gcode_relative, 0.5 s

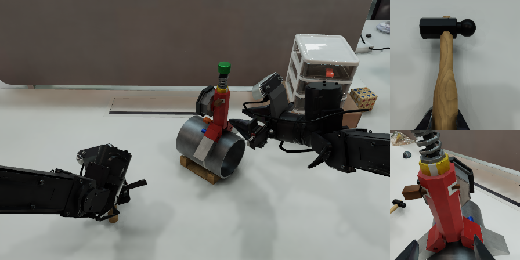R 513 -98 186, 62 75 -25, 76 -64 -3, 48. L 434 199 33, 69 19 -70, 30 -95 4, 20. Camera -43 1 606, 77 0 -63, 0 -100 0

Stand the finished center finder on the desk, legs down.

T1 G91 G1 X0.0 Y-0.1 Z0.3 A0.0 B0.0 C0.0 S47.6
T2 G91 G1 X0.0 Y1.8 Z-0.5 A0.0 B0.1 C0.3 S0.0
